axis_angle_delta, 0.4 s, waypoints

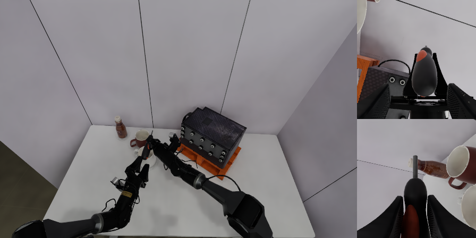R 409 143 225, 71 66 -24, 5 -39 -92, 24. L 307 162 206, 97 -22 6, 1 31 95, 59. Camera -66 8 901, 68 2 -74, 6 -100 3

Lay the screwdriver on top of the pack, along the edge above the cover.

right position: 2.1 -3.4 6.9; rotation: -0.62 -0.60 0.51 28.1; gripper: 0.0
left position: -0.3 0.4 0.3; rotation: -0.33 -0.40 0.85 1.0; gripper: 6.0
